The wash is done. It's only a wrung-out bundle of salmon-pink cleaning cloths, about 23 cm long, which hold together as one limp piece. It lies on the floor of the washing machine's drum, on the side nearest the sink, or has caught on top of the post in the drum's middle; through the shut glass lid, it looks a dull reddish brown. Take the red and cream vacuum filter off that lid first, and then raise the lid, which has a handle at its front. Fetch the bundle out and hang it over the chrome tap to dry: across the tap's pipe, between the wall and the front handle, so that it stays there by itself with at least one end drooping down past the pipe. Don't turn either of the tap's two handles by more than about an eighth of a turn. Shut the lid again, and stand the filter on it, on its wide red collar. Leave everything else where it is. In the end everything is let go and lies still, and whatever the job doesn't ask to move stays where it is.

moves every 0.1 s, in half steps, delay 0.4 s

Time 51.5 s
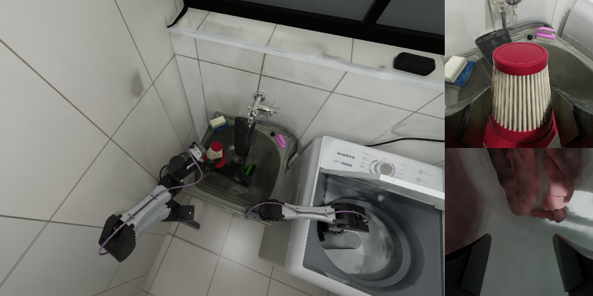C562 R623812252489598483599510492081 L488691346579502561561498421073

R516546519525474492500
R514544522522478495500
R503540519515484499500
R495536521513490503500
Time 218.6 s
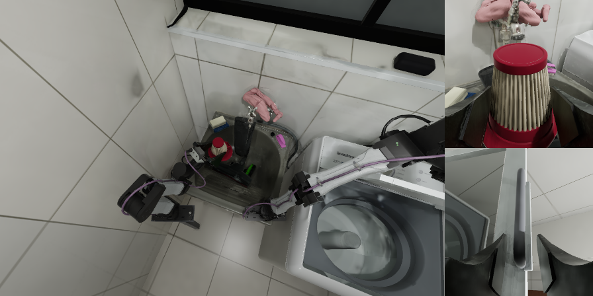C562 R656610273586510451481416449039 L492689352575470559562498421073

R512498494500504496488 L499492498
R512498494500504496488 L497492499
R512498494500504496488 L497492499
R512498494 L499492498
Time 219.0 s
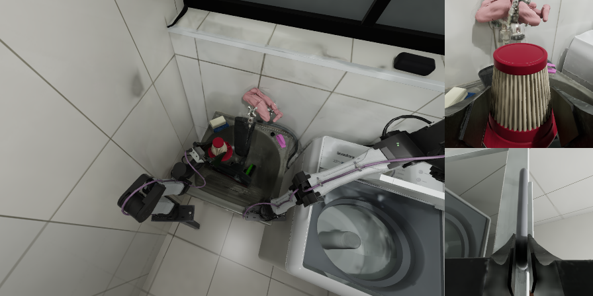C562 R657611273587511452482416448013 L492689352575470559562498421073

R512498494 L501492497
R512498494 L499492498
R512498494 L499492498
R512498494 L499492498
R512498494 L499492498
R512498494 L497492499
R512498494 L499492498
R512498494 L499492498
R512498494 L499492498
R512498494 L499492498
R512498494 L499492498
R512498494 L499492498
R512498494 L499492498
R512498494 L499492498
R512498494 L499492498
R512498494 L499492498
R512498494 L499492498
R512498494 L497492499
R512498494 L497492499
R512498494 L499492498
R512498494 L499492498
R512498494 L499492498
R512498494 L499492498
R512498494 L499492498
R502510468508504494490 L499492498
R492522444514504493490 L499492498
R483536419521506492490 L499492498
R479546410523508493490 L499492498
R479550405523510493490 L499492498
R485540427518510495490 L499492498
R485544427516510496490 L499492498
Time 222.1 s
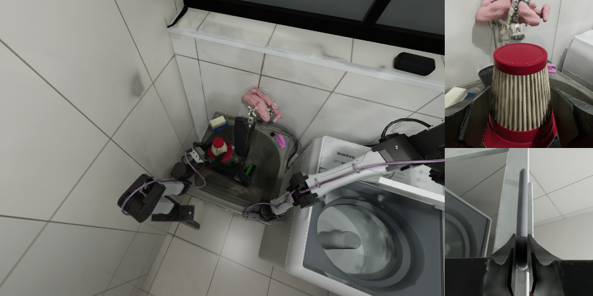C562 R656612270587511453481418446013 L492689352575470559562498421073

R483550423516510496490 L499492498
R480560412521510496490 L499492498
R485550427515510499490 L499492498
R487554430515510499490 L499492498
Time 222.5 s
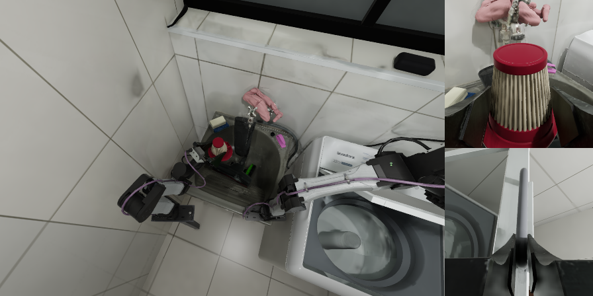C562 R651618259588514454478426437013 L492689352575470559562498421073

R487558430514510497490 L499492498
R484568421516510496490 L497492499
R489556434513508498490 L499492498
R491560437513506500490 L499492498
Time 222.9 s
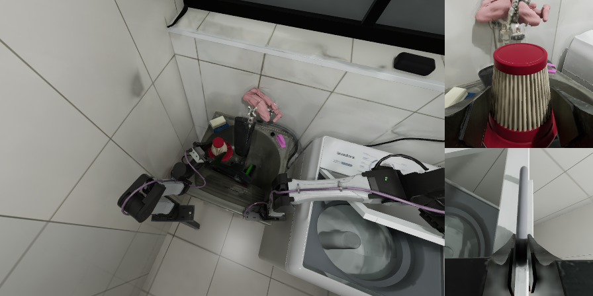C562 R648625249587517454475434429013 L492689352575470559562498421073

R490562440514506497490 L499492498
R489570434516504496490 L497492499
R493558447512504496490 L499492498
R495558451512502496490 L499492498
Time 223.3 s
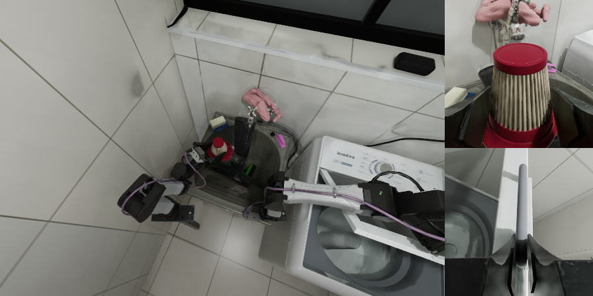C562 R644633239586520453472441424013 L492689352575470559562498421073

R494558454512500494490 L499492498
R492566450513500491490 L499492498
R498552461510498493490 L499492498
R500552464510498493490 L499492498
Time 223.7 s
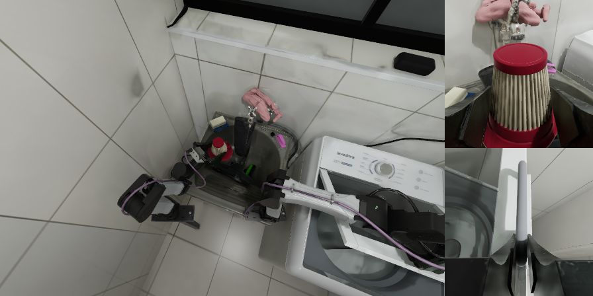C562 R640644230584525452469450419013 L492689352575470559562498421073

R500552469511496490490 L499492498
R496564462512498489490 L499492498
R501548470509498491490 L499492498
R502548474509496491490 L499492498
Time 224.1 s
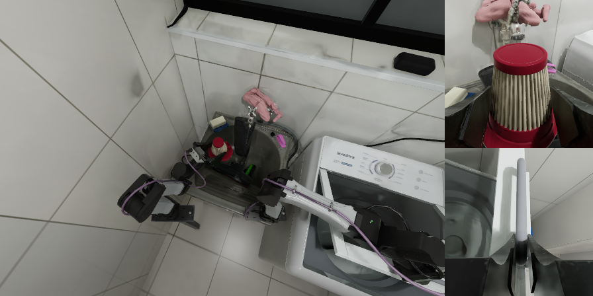C562 R637655223583529453467458416013 L492689352575470559562498421073

R501554475509496491490 L499492498
R499570467513496491490 L499492498
R500556473510498493490 L499492498
R502558477508496494490 L499492498
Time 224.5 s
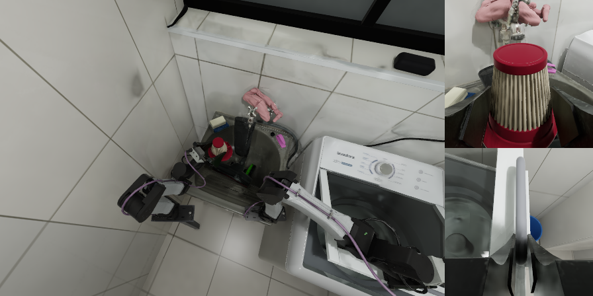C562 R635666217583531454464467413013 L492689352575470559562498421073

R502562477507496492490 L499492498
R501574475511496490490 L499492498
R502556481505496493490 L499492498
R503556483505496493490 L497492499
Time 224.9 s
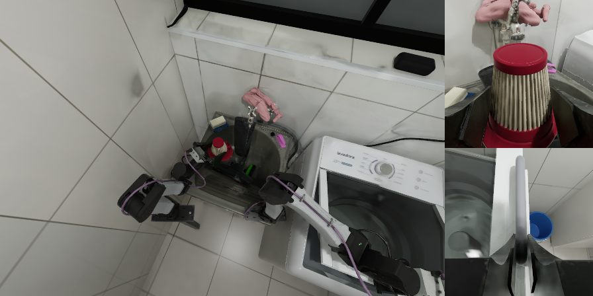C562 R633677213584534457463477410013 L492689352575470559562498421073

R503558485505496493490 L497492499
R503572483508496494490 L499492498
R503556487504496494490 L499494498
R503558489504494494490 L500496500
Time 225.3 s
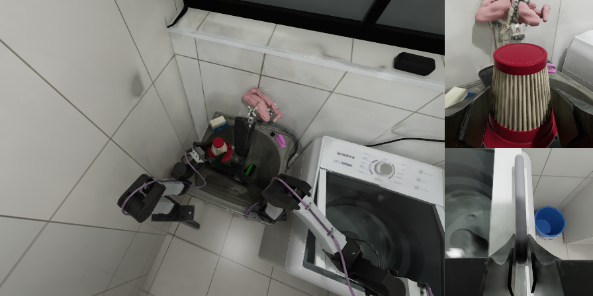C562 R632689210584536459461487409013 L492689352575470559562498421073

R504562491505494493490 L500496500
R504562491505494493490 L500496500
R505560493504494494490 L500494500
R504550495499494494490 L500496500
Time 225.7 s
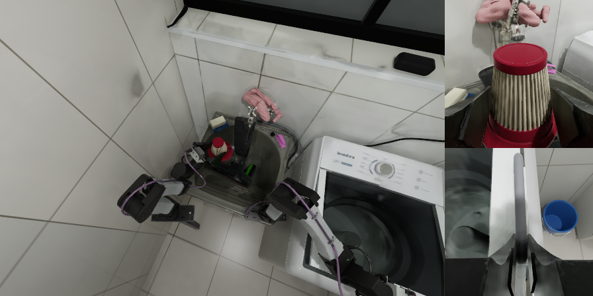C562 R631701208584539462460497408013 L492689352575470559562498421073

R504538495496494493490 L499494498
R504530495495494494490 L500494500
R505524497493494495490 L500496500
R505518497491494496490 L499494498
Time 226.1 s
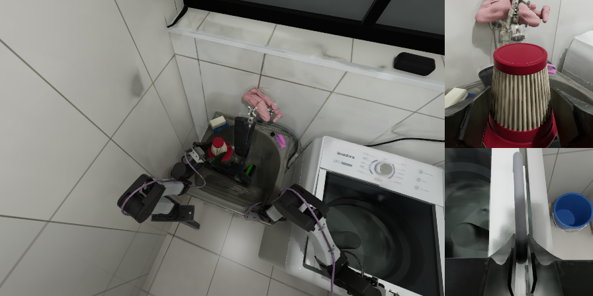C562 R631713208585541466460507409013 L492689352575470559562498421073

R504508495489494497490 L500494500
R504506495487494497490 L500494500
R504510495487494497490 L499494498
R504514495489494497490 L498494501
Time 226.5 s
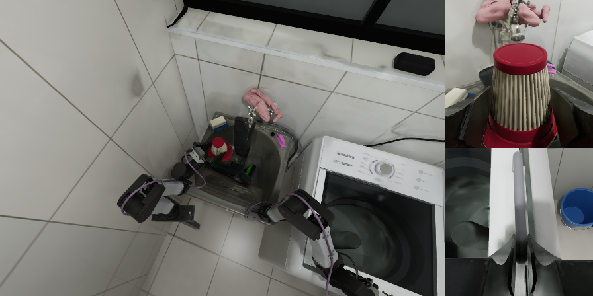C562 R631720208585541468460513409013 L492689352575470559562498421073

R505520497490494498490 L500494500
R504524498491496500490 L499494498
R503524496490496503490 L499494498
R502524495490496503490 L500494500
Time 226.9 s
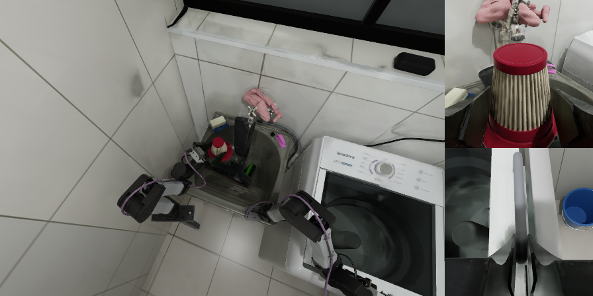C562 R631720208586540469460515410013 L492689352575470559562498421073

R502524495490498503490 L500494500
R502524495489498505490 L499494498
R502524495489498505490 L500494500
R502524495489498505490 L499494498
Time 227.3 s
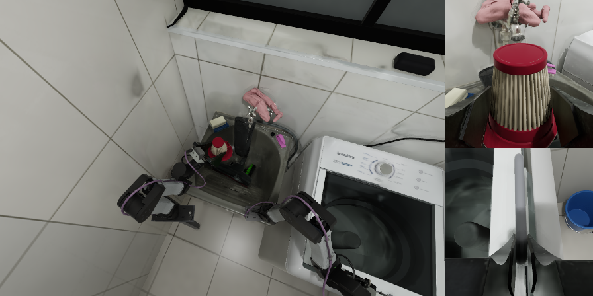C562 R631720208587538470461516409013 L492689352575470559562498421073

R502524495489498505490 L500494500
R502524495489498505490 L500494500
R502524495489498505490 L499494498
R502524495489498505490 L500494500
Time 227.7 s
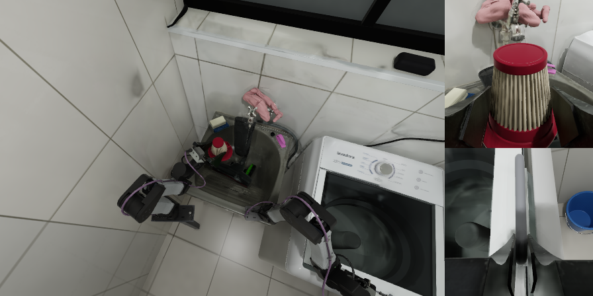C562 R631720208588537470462517409013 L492689352575470559562498421073

R502524495489498505490 L500494500
R502524495489498505490 L500494500
R502524495489498505490 L498494501
R502524495489498505490 L499494498
R502524495489498505490 L499494498
R502524495489498505490 L499492498
R502524495489498505490 L497492499
R502524495489498505490 L499492498
R502524495489498505490 L499492498
R502524495489498505490 L499492498
R502524495489498505490 L499492498
R502524495489498505490 L499492498
R502524495489498505490 L499492498
R502524495489498505490 L499492498
R502524495489498505490 L499492498
R502524495489498505528 L499492498
R502524495489498505528 L497492499
R501522497489498505523 L499492498
R500506500490498503500 L499492498
R499506503493498504500 L499492498
R500504504 L497492499
R500504504 L497492499
R492476506 L499494498
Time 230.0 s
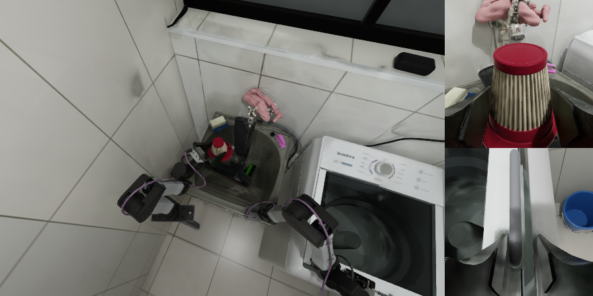C562 R631723207587538469462514409039 L492689352575470559562498421073

R484448508 L499494498
R485448510 L499492498
R485424514498500501500 L499492498
R489410519496498500500 L499492498
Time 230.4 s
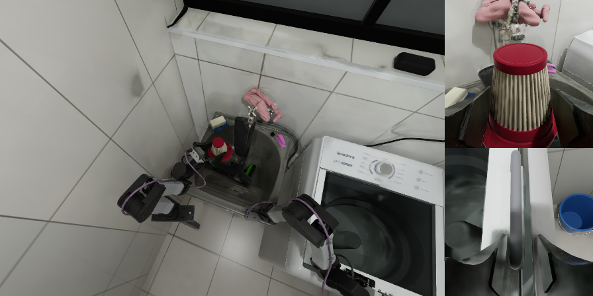C562 R632723207587537468462510408039 L492689352575470559562498421073

R487394522 L499492498
R494406514 L499492498
R503416532496494502507 L501492497
R508434555498490505507 L501492497
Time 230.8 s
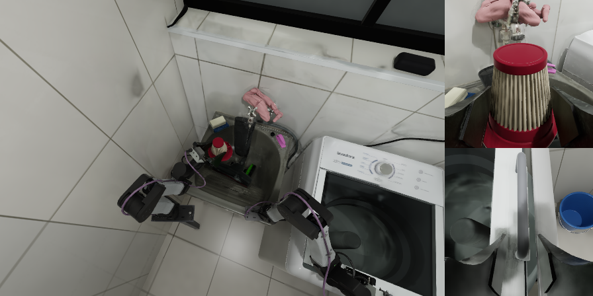C562 R630718209587539469462510408039 L492689352575470559562498421073

R512432572499488507500 L499492498
R507434553497492504500 L497492499
R508430550496492502505 L497492499
R508436556496492505505 L499492498
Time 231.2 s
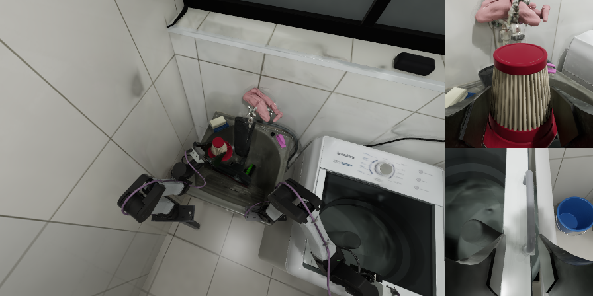C562 R629707213587539470464507407044 L492689352575470559562498421073

R513434574496490506500 L501494497
R509436558495492503500 L501494497
R503436555496494502506 L499494498
R500440558497492504505 L497492499
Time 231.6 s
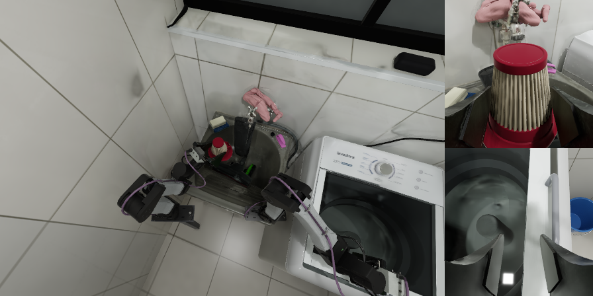C562 R632702223588541475471505405049 L492689352575470559562498421073

R501436573496488505500 L497492499
R500436558496490502500 L499494498
R491436558496490500505 L501494497
R487440563496488502505 L499494498
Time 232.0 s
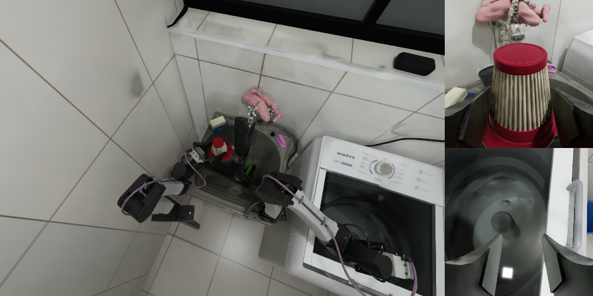C562 R635697234588544481478502403054 L492689352575470559562498421073

R485438580495482503500 L499492498
R486440561496486500500 L498492501
R477442561497484499500 L499492498
R470448565498482501500 L500492500
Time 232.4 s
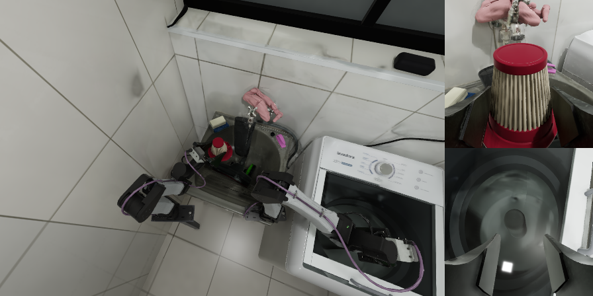C562 R636692246588547488487500401059 L492689352575470559562498421073

R466446583498476501500 L501492497
R470446565497482499500 L499492498
R465448563497480499506 L500492500
R457452565498476501506 L498492501
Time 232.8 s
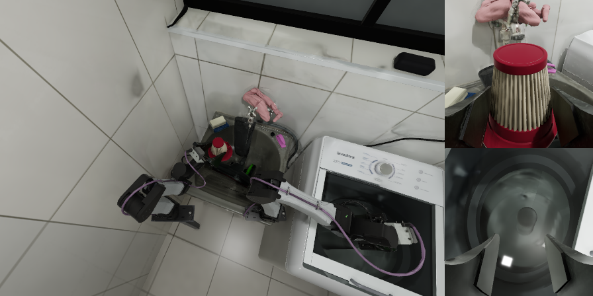C562 R636688255588548496496498400059 L492689352575470559562498421073

R449452580500472500500 L499492498
R457454565501476497500 L500492500
R451454567501474497500 L501492497
R449456571502470499500 L499492498
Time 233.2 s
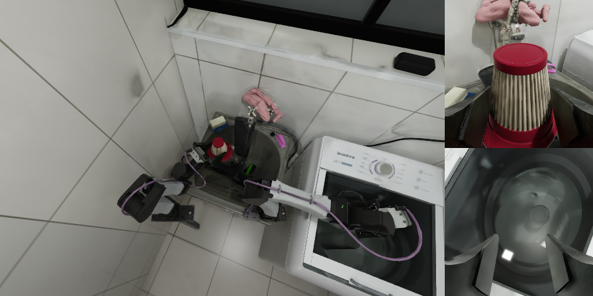C562 R633685266587549506508497400063 L492689352575470559562498421073

R443454585502464499500 L500492500
R451454567504472498500 L498492501
R449456567504472498506 L500492500
R444460571504470500506 L500492500
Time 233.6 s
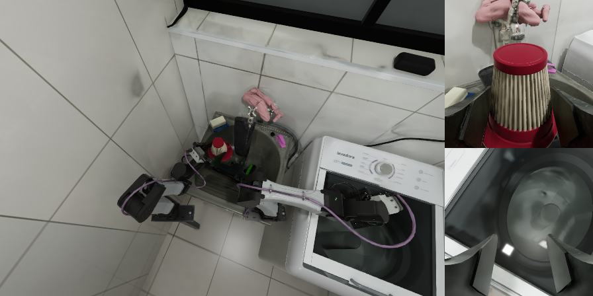C562 R629683276585551515520495402065 L492689352575470559562498421073

R435458585504464500500 L501492497
R447458563505474497500 L500492500
R445458559505472497500 L500492500
R440460562504470500500 L498492501
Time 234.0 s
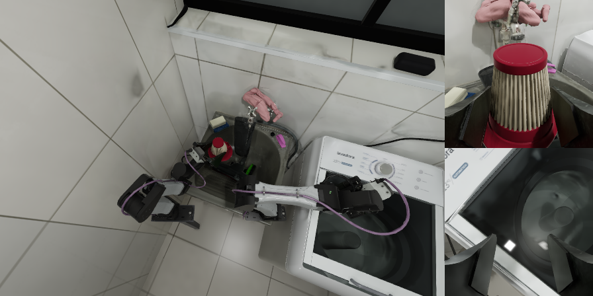C562 R624680286581552527535495406068 L492689352575470559562498421073

R435460571504464500500 L500492500
R427458573504460500505 L499492498
R423460569504460500505 L499492498
R429462559504464500500 L500492500
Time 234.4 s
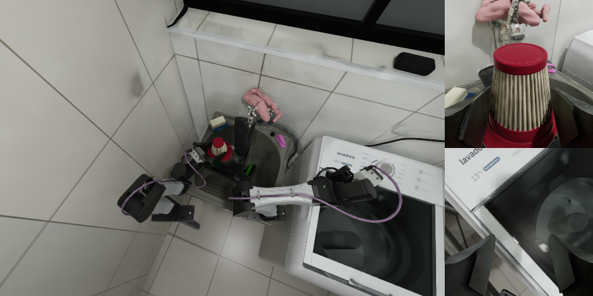C562 R618679297576553539548495413070 L492689352575470559562498421073

R424464557504462500500 L500492500
R419464557504458500500 L499492498
R429466545504464500500 L500492500
R424466545504462500500 L528496497501508502490
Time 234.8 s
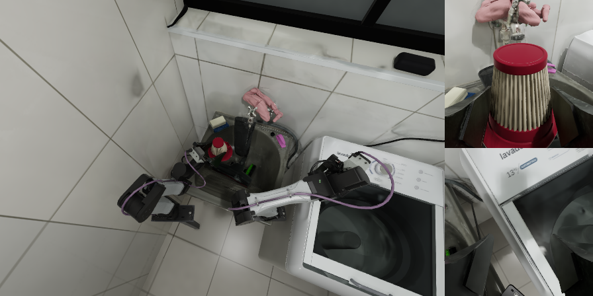C562 R611676309566554553565495424075 L492689352575470559562498421073

R418466546504456500500 L554498495500514504490
R429468536505464502500 L551500499499514503490
R428468530505464502500 L563514504496514509490
R423470530504460503500 L572528504493516513490
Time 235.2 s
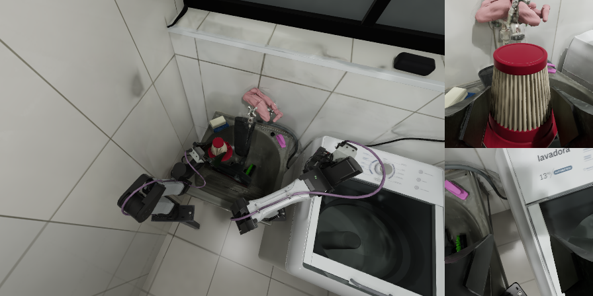C562 R603675318554555564578495438075 L492689352575470559561498421073

R429472527504464503500 L567526504493514513490
R424474527504460503500 L574534505491516513490
R421476525504458503500 L578542507489518517490
R429478518504462503500 L569546508487516518490
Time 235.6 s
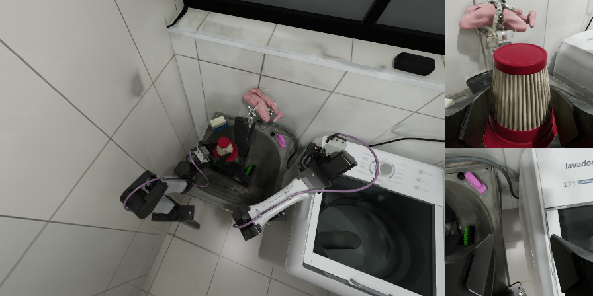C562 R596674325541555572588495453075 L501686351579468552555499416073

R425476516505460504500 L576550504486518521490
R421476516505458504500 L582560503484520526490
R426476513505462504500 L575570507482516527490
R422478510503460505505 L581582508478518531490
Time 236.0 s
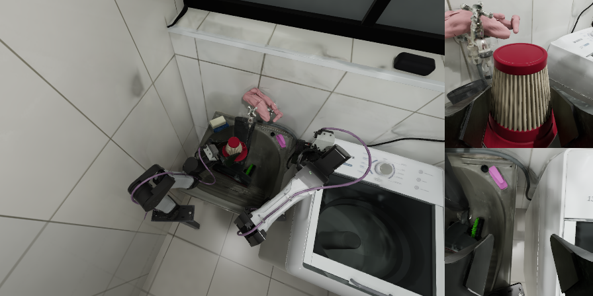C562 R587673331527555579596494472075 L512684351584467544546501411073

R419480508503456505505 L587596507473518536490
R427480506503462505500 L579598509474516538490
R421480504503458505500 L581608508472516541490
R416480502503454505500 L579618509469516545490
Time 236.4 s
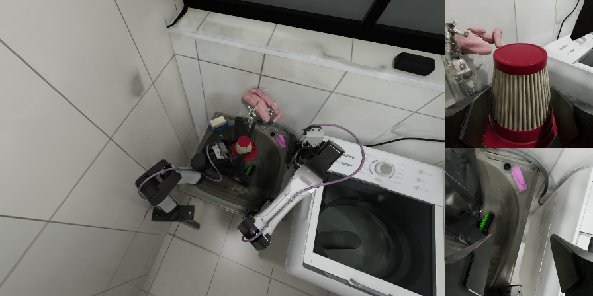C562 R579673335512556582599494490075 L522680349587464533537505407073

R403480504503446505500 L564618512468512543490
R403480503501446506500 L544618511468508543490
R427480497501460506500 L524616512469502540490
R434478493501464506500 L521612514471500540490
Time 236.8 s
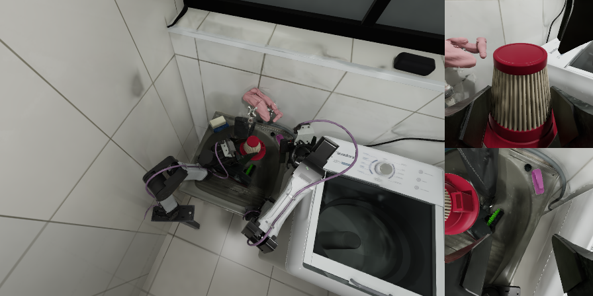C562 R570673338495557582599494510079 L532678349590463525529507405073

R439480491501468506500 L521608514472500537490
R436480492502466508500 L519608515472500537490
R443478489502472508500 L518602513472500537490
R452474489502478508500 L514592511474500533490
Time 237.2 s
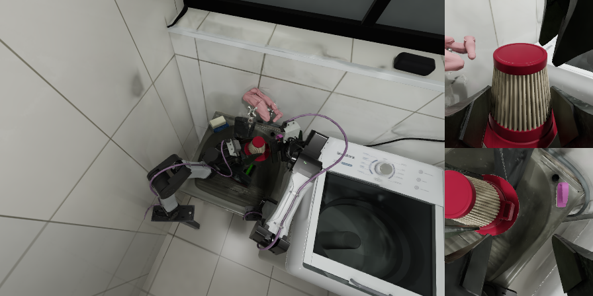C562 R559674342476558578594494534079 L537680349592466521525507403073

R455474487502480508500 L510576506478500527490
R460476487502482508500 L507566505480500523490
R461478486500482509500 L506558504481500521490
R461478486500482509500 L504546503484500517490
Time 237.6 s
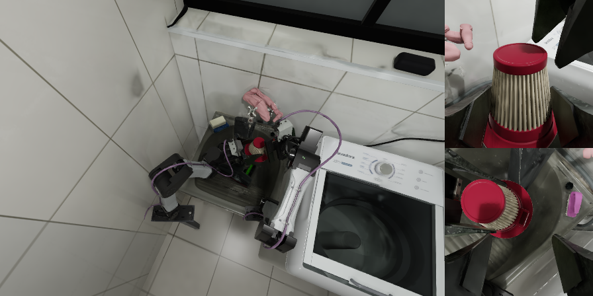C562 R553675344465559573588495547079 L538684350593471522525505403073

R461476486500482509500 L501536502488500513490
R467476483500486509500 L501526502491500509490
R473474482500490509500 L500516500494500505490
R477474480500494509500 L500508500
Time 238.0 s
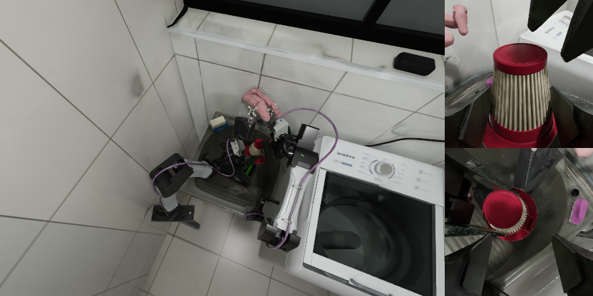C562 R550675345460559570584495553079 L539689350595478523524502403073

R477476480500494509500
R478476480501494511500
R479476481501496511500 L500496500
R482480482502496508500 L500494500
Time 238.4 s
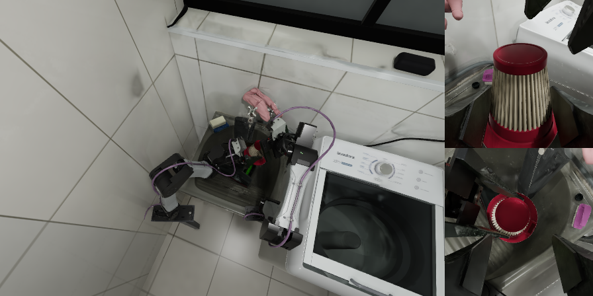C562 R548675346457560568582495557079 L539693350596484524524499403073

R486486487 L500496500
R493492490 L500496500
R497494495 L500496500
L500494500
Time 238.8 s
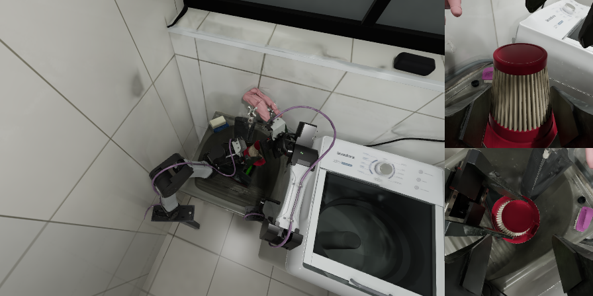C562 R546673345454558567581496559079 L539694350596485524524499403073

L500496500
L500496500
L500496500
L500496500
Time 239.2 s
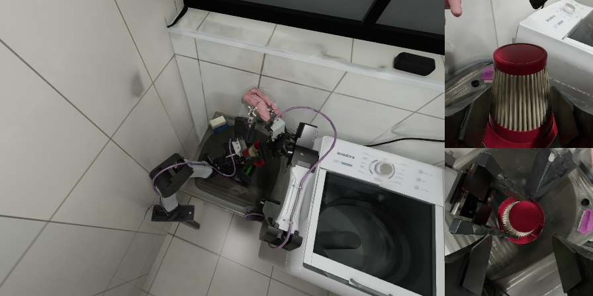C562 R545672343452557566580497560079 L539694350596485524524499403073

L500496500
L500496500
L500496500
L500496500
L500496500
L500496500
L500496500
L500496500
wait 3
R491518518
R484534531
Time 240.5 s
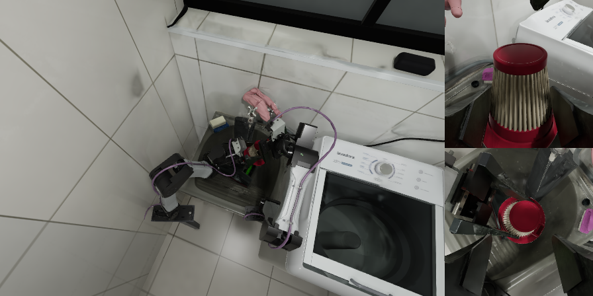C562 R544672343452557566580498560079 L539694350596484524524499403073

R485538532
R491546536
R497540538499506498500
R496542536499506498500
R496540531497506499500
R500534527496506497500
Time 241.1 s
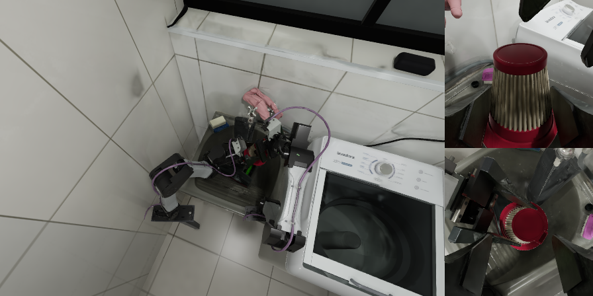C562 R541675346451556566579498561079 L539693350596484524524499403073

R500532522
R501534520
R500542518
R502542517
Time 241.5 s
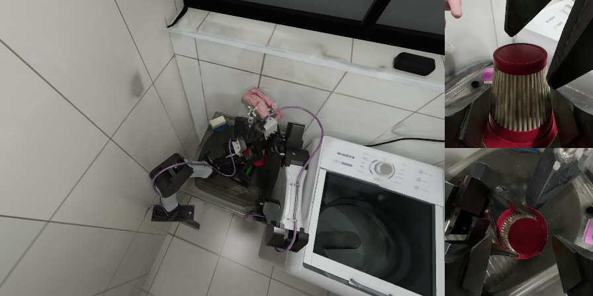C562 R540678349451556567580498560079 L539693350596484524524499403073

R500542518
R501534515
R502530513
R503526510
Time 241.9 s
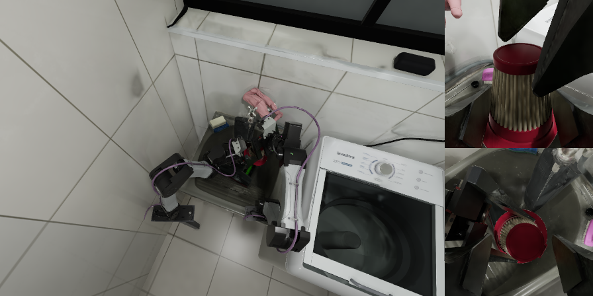C562 R539680351452556567580497560079 L539693350596484524524499403073

R504528507
R504528507
R503524505
R502512504
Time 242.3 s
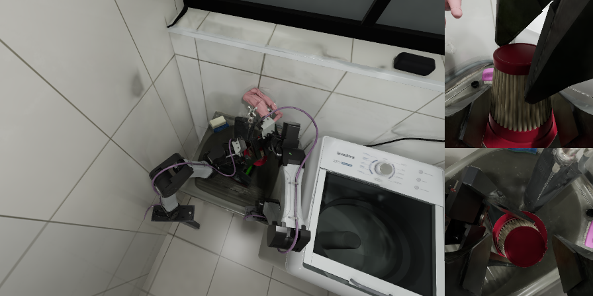C562 R539681352452556568581497559079 L539693350596484524524499403073

R501504502
hold
hold
hold
